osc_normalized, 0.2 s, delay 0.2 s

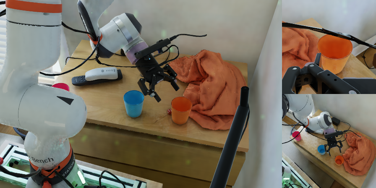R 385 -245 104, -47 -75 -47, -85 53 1, 88. Camera -369 -380 876, 67 22 -71, 30 -95 0

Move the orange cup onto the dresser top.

[0.001, 0.003, 0.002, 0.002, -0.005, -0.004, -1.00]
